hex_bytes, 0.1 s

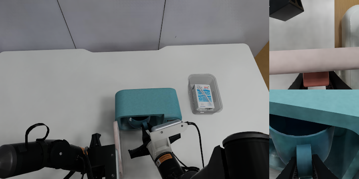R 38 616 203, -33 45 83, 93 0 37, 13. L -68 621 86, 50 87 0, 10 -6 -99, 19. Camera 720, 0 87 49, 100 0 0

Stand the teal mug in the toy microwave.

81080A8277EE803805FFF800800800800800800D40
